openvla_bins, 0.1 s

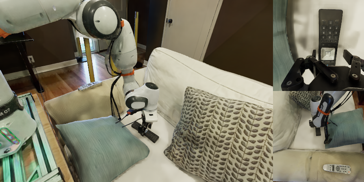R 61 258 852, -5 83 56, 64 -41 66, 72. Camera 843, 5 -83 -56

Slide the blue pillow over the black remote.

128 128 128 128 128 128 216
